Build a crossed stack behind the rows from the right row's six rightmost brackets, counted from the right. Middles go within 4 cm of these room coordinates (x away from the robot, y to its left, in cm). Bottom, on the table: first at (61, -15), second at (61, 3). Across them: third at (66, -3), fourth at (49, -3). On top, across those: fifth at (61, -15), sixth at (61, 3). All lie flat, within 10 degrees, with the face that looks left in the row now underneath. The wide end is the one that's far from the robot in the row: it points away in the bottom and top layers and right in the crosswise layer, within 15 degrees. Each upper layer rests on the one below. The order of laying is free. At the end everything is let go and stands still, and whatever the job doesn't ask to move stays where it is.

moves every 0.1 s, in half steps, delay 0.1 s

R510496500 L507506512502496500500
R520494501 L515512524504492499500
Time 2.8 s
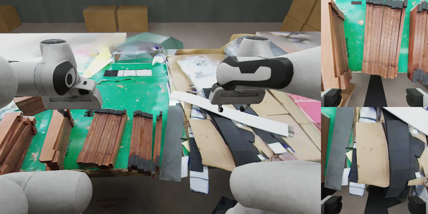C541 R576622393498600497600502508078e585535279 L423623382498600499600502508078e433535269

R548484499 L534528554508480500500
R574478500 L553546577510472500500
R608466498 L580570610513460499500
R631458495 L596586635513452499500
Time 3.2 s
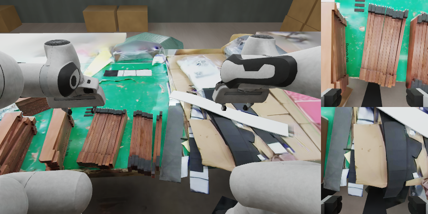C541 R583620394497600498600503508078e585535279 L427625390496600507598502518078e434533276

R642452492 L611598651516444500500
R645450490 L620606657518440500500
R630454491 L614602637521442505500
R587468491 L585580599515456506500
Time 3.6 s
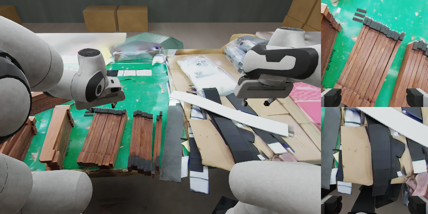C541 R603613394497600499600503507078e585535279 L444638410491598518589500545078e435530298

R576474494 L575568578517460506500
R547486495495496497500 L556546557515468506500
R548490495495496497500 L560540542520466509500
R536496496495496497500 L557534527518470509500
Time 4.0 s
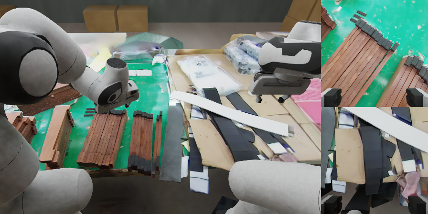C541 R611609394497600500600503507078e585536278 L454646419482596524579499561078e436531315

R544496496495496497500 L571542520522466512500
R536498496493498496500 L562538515516472510500
R535498498492498498500 L579542497520466517500
R527500498492498498500 L563534495515474516500
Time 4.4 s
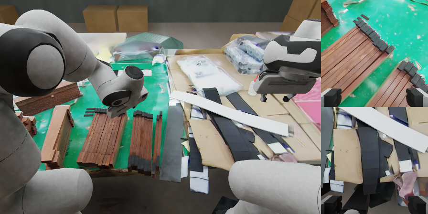C541 R614608393497600501600503507078e585536278 L463650420473591530569497572078e437532322

R529502501492496498500 L583540481523468522500
R525504500493496496500 L598542460527462531500
R523506499493496496500 L618546440532456539500
R521506499493498496500 L636548424533454543500
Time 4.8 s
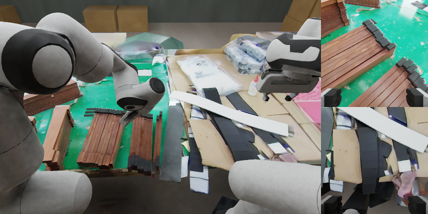C541 R616607393497600501600503507078e585536279 L475655413453582534555497584078e442535329

R518506500492498498500 L644550418532454545500
R518506500492498498500 L644554418529454548500
R516506500492498498500 L644560418525452549500
R515506499493498496500 L643566412519448550500
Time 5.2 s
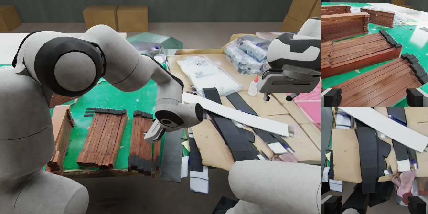C541 R617607393497600500600503508078e585535279 L496658398428561534538492592078e456545339

R510506500 L645570406513446548500
R504502501 L629570410509448548500
L616568415505452545500
L582568427505458536500
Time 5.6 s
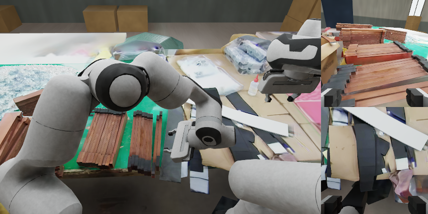C541 R618608394498600497600502508078e585534282 L515665383410539520519492598078e477565347

R498498500 L553568435503464530500
R497498497 L528556453503472519500
R497498497 L512540468502478515500
R497498497 L504522483502484509500
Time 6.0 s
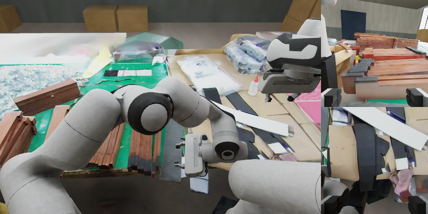C541 R618608394498600497600502508078e585534282 L521675374404528510508493599078e489580348

L505508489501488504500
L504500491501490502500
L504498491501492502500
L502500490501494502500
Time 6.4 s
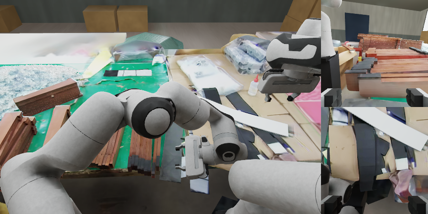C541 R618608394499600497600502509078e585534282 L521675374404527507505493600078e490583348

L502502490501494502500
L502502492
L501504494
L500504498
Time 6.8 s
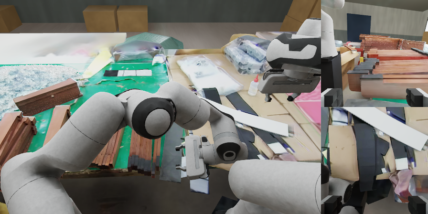C541 R618608394499600497600502508078e585534282 L521675373404526505503493600078e491583348

hold
hold
hold
hold
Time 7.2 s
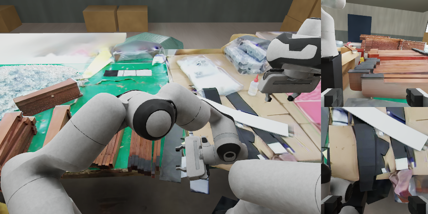C541 R618608393499600497600502508078e585534281 L521676373403526504503492600078e491584348

hold
R498504500
R498504500
R498504500
hold
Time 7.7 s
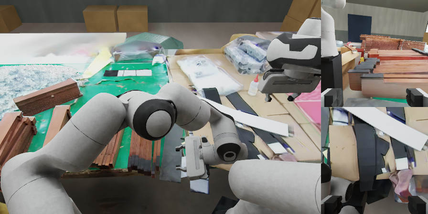C541 R618608393499600497600502508078e585534281 L522676373403526504503492600078e491584348

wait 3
L486502499
L473504500
L449510500
L426514498
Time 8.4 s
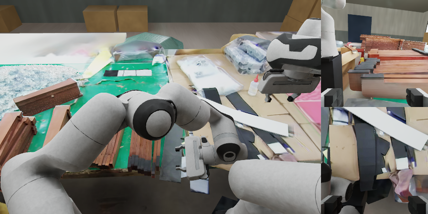C541 R618608393499600497600502509078e585535281 L520676373403525504502493600078e490584348

L414514499
L412510499
L420506499
L431504497501504496500
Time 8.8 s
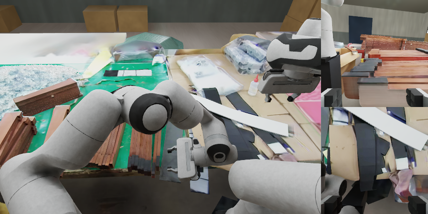C541 R618608393499600497600502509078e585535281 L510680373403524503501493600078e487581351

L445506497501506496500
L455510497503506495500
L467510498503506495500
L473508500503506495500
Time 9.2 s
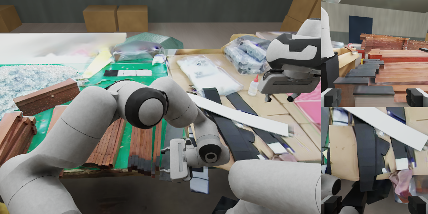C541 R618608393499600497600502509078e585535281 L504681372403524503501493600078e484578351

L481504502501506496500
L484500504501506496500
L488498505501504496500
L490498506501504496500
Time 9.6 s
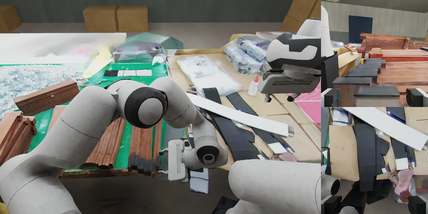C541 R618608393499600497600502508078e585535281 L503682372403524503501493600078e484577352

L490498506501504496500
L490498506501506496500
L490496506501506496500
L493496504501504496500
L495496505
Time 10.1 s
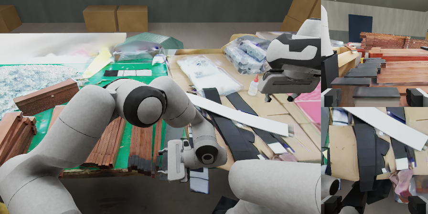C541 R618608393499600497600502508078e585535281 L502682372403526503502493600078e483576351

L499498506
L501500504
L501504502
L502504500
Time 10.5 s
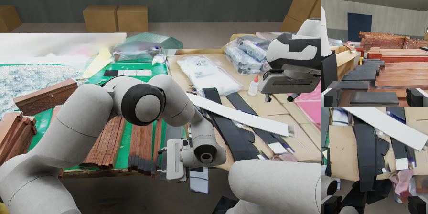C541 R618608393499600497600502508078e585535281 L501681373404526505503492600078e483575351

L502504500
L502504500
L502504500
L502504500
L502504499
L502504499
L502504500
L502504500
L502504500
L504502501
L504502501
L504500501
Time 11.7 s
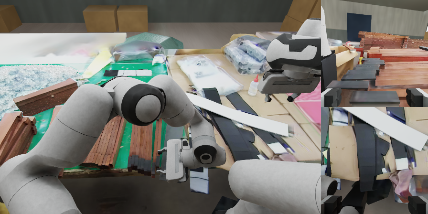C541 R618608393499600497600502508078e585535281 L501682373404526505503492600078e483575351

L504500501
L504500501
hold
hold
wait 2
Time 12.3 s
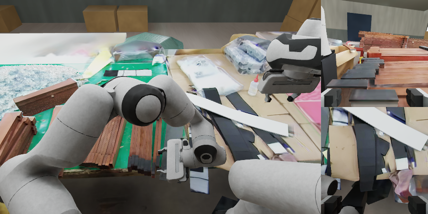C541 R618608393499600497600502508078e585535281 L501682373404527505503493600078e483575351

hold
L500498500501502502463
L500498500501502502463
L500498500501500502478
L500498500500500502489
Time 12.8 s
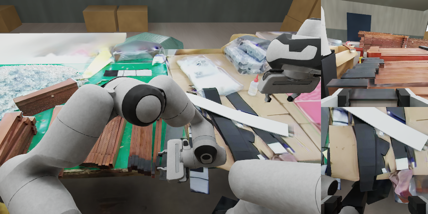C541 R618608393499600497600502508078e585535281 L501682373404526505503492600053e483575351

L500498500500500502489
L500498500500500500489
L506484501
L512470503
L518436513500500492490
L521406522500500484490
L519378548501498463490
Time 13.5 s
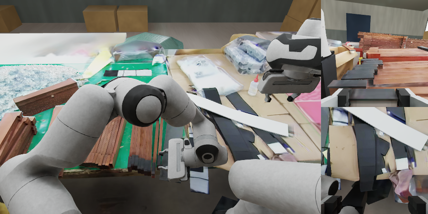C541 R618608393499600497600502508078e585535281 L504679374404527506504494600053e481572350

L513358571500494449490
L498384598502490433490
L478416614500486426490
L464456619500484424490
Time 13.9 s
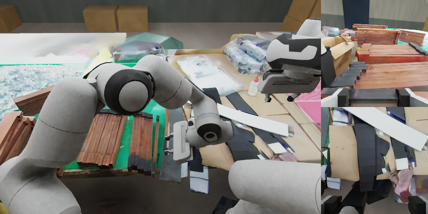C541 R618608393499600497600502508078e585535281 L509663389415552506502492600053e472561349

L461484618498484425490
L460500622500482426490
L464504627500482426490
L463502641502482424490
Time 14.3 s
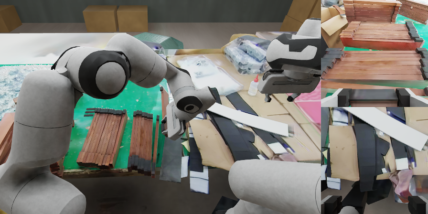C541 R618608393499600497600502508078e585535281 L505663411440580501494494600053e458553351

L460498653504482425490
L455496664505480429490
L453494676507480432490
L451502682507480440490
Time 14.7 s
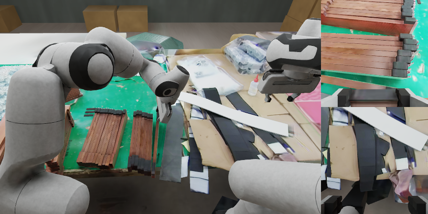C541 R618608393499600497600502508078e585535281 L497663435471596499485496599053e447554356

L452512688508480444490
L447520689506480452490
L446524693507480456490
L449544681507482463490
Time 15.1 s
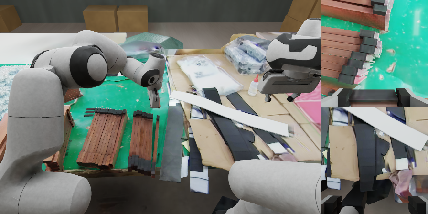C541 R618608393499600497600502508078e585535281 L487666461492600500478498597053e440564366

L454560670507484465490
L472588623507488473490
L490608582505490479490
L503602546506492485490
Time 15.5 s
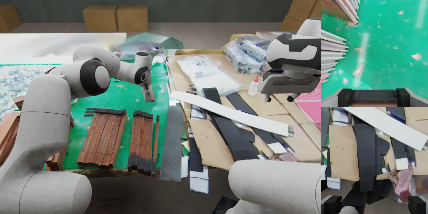C541 R618608393499600497600502508078e585535281 L479678479503600501473499596053e437580375

L512586528505494489490
L511552521506494491490
L509524523506494493490
L505508520506494493490
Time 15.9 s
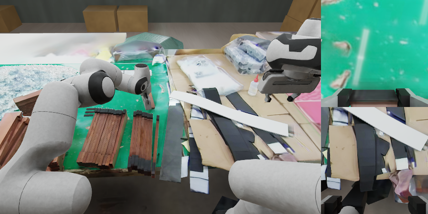C541 R618608393499600497600502508078e585535281 L480692481506600502472499596052e438590379

L503506513503496495490
L501504513503496495490
L500504510503496495490
L500504510501494494490
L500502510501494494490
L500502510501494494490
L500502510501494494490
L500502510501494494490
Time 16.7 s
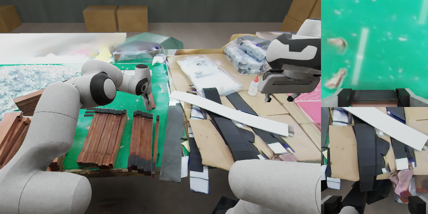C541 R618608393499600497600502508078e585535281 L481692482506600503472499596052e438592379

L498502508503496495490
L499502506
L499500504
hold
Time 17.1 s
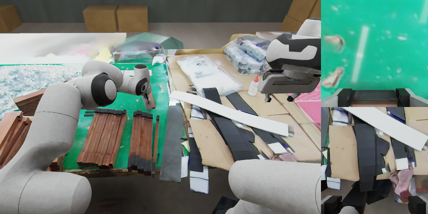C541 R618608393499600497600502508078e585535281 L481693483508600503470499595052e439592379

hold
hold
hold
hold
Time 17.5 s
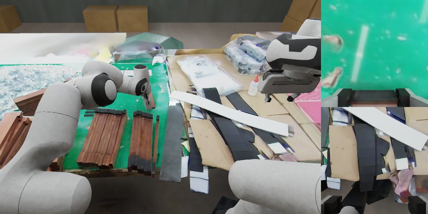C541 R618608393499600497600502508078e585535281 L481693483508600504470499595052e439593379

L500496500500500500514
L500496498500500502514
L500496498500500502512
hold
hold
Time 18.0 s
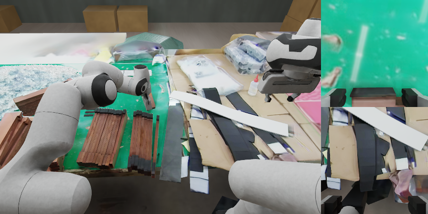C541 R618608393499600497600502508078e585535281 L481693483508600504470498595065e439593379

L499496498
L496496499
L496496499
L496482499500500500513
L499466498500500500513
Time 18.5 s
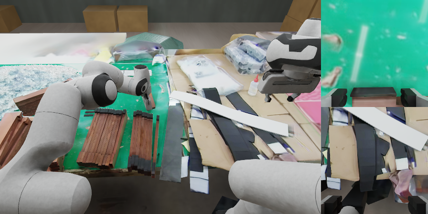C541 R618608393499600497600502508078e585535281 L481693483508600504470498595069e439592379

L499430498498500500508
L498402493
L508370467494502507500
L521348439493502513500
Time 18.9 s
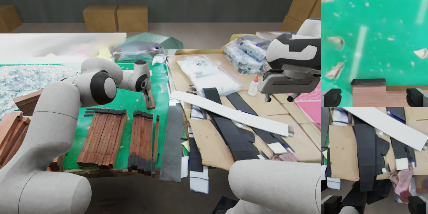C541 R618608393499600497600502508078e585535281 L480682485507600506470497595078e440586377

L547380384489506528500
L565418337486506542500
L573460304487506554500
L572486293489508563500
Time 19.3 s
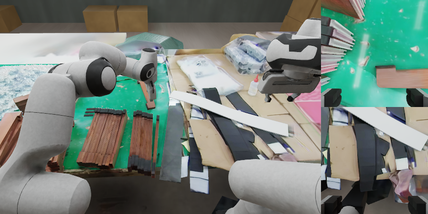C541 R618608393499600497600502508078e585535281 L490666469493600499475499597078e446571369

L561496293492508566500
L554496299494510565500
L544496305496510565500
L537496309498512565500
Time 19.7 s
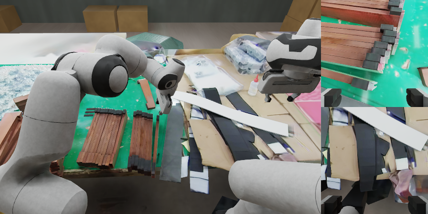C541 R618608393499600497600502508078e585535281 L503666438462592494481499598078e458561358

L530500312500512566500
L528504313502514566500
L521508314504514567500
L519512315504516567500
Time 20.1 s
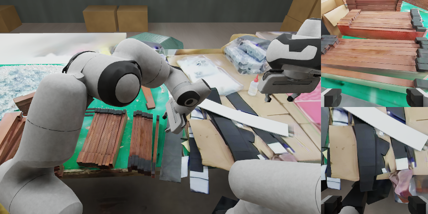C541 R618608393499600497600502508078e585535281 L510667408434575494488497599078e470559349

L514516320507516565500
L512522328507516565500
L508532350508516560500
L506540368507514555500
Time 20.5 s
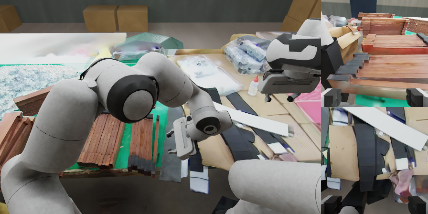C541 R618608393499600497600502508078e585535281 L513667379413550499497495600078e481561340

L503550398505510545500
L503554422505508538500
L504546451506504526500
L507538473505502520500
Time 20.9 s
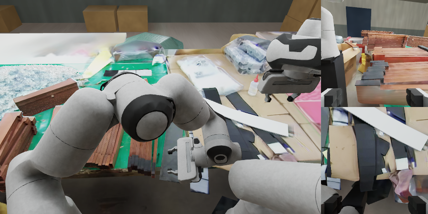C541 R618608393499600497600502508078e585535281 L512674364405531506504494600078e489568336

L507524489505500512500
L509514498504498507500
L508506502
L507504504
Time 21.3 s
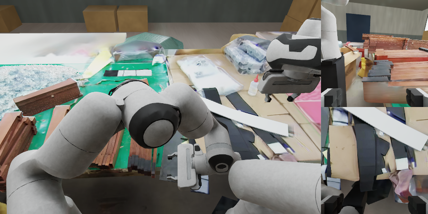C541 R618608393499600497600502508078e585535281 L512676362404526506504494600078e492572336

L508504502
L506506501
L504508501
L504508499
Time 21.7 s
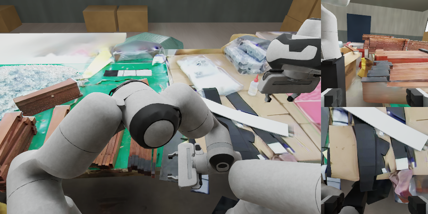C541 R618608393499600497600502508078e585535281 L513676363404526505504493600078e493573336

L502506499
hold
hold
L502496500
